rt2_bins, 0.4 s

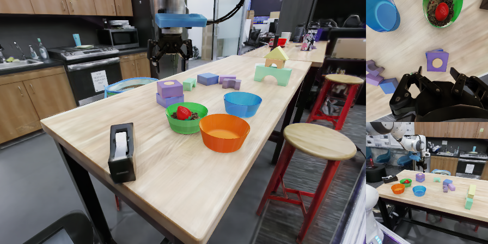R 645 33 111, 1 2 -100, 37 93 2, 89. Camera 153 425 266, 65 -58 -49, -68 -74 -1

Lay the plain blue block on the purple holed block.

0 139 82 120 127 129 137 0
